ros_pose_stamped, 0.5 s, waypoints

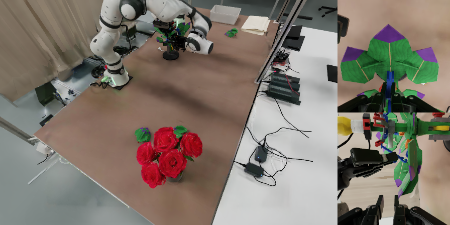R 283 -193 264, -97 19 -18, 17 -3 -98, 23. L 207 -105 244, -7 25 -97, -97 -23 1, 9. Camera 859 -1159 866, -32 51 -80, 86 50 -3
right_pose: {position: {x: 0.2826, y: -0.1929, z: 0.2640}, orientation: {x: -0.592, y: -0.487, z: 0.407, w: 0.496}}
right_gripper: {position: 0.0227}
left_pose: {position: {x: 0.2071, y: -0.1048, z: 0.2437}, orientation: {x: -0.777, y: 0.616, z: 0.106, w: 0.075}}
left_gripper: {position: 0.0091}

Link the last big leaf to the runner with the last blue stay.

right_pose: {position: {x: 0.2824, y: -0.1930, z: 0.2642}, orientation: {x: -0.593, y: -0.488, z: 0.406, w: 0.496}}
right_gripper: {position: 0.0228}
left_pose: {position: {x: 0.2074, y: -0.1024, z: 0.2409}, orientation: {x: -0.778, y: 0.614, z: 0.100, w: 0.080}}
left_gripper: {position: 0.0000}
